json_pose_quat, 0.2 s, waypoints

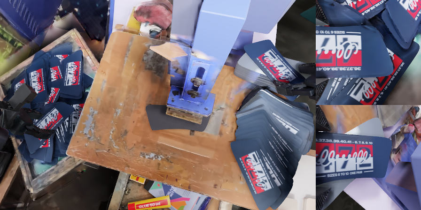R 592 -282 111, 45 39 -80, 69 -72 4, 89. L 310 478 -99, 20 -28 -94, -56 -82 13, 83. Camera 171 25 841, 31 7 -95, 23 -97 0
{"right": {"position": [0.592, -0.282, 0.111], "rotation": [0.102, -0.877, -0.360, -0.300], "gripper": 0.089}, "left": {"position": [0.310, 0.478, -0.099], "rotation": [0.107, 0.944, -0.280, 0.137], "gripper": 0.083}}

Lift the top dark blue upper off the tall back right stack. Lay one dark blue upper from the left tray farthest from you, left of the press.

{"right": {"position": [0.593, -0.281, 0.148], "rotation": [0.102, -0.876, -0.362, -0.302], "gripper": 0.086}, "left": {"position": [0.308, 0.484, -0.063], "rotation": [0.101, 0.945, -0.280, 0.136], "gripper": 0.080}}
